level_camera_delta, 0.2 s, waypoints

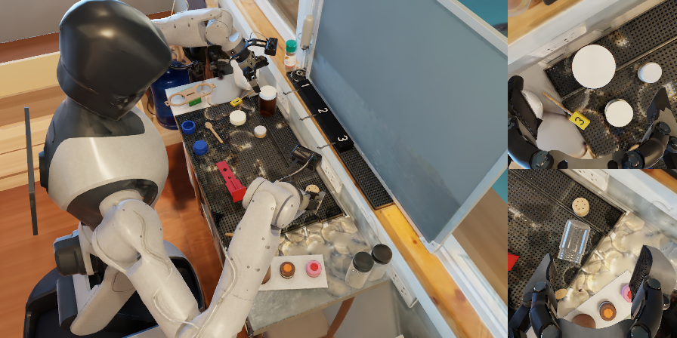R 138 874 607, 42 69 59, 83 -2 -56, 85. L 29 922 1131, 57 82 -7, -12 0 -99, 121. Camera 1082, 0 78 62, 100 0 0

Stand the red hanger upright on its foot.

R487512530496489503485 L500500500500500500500
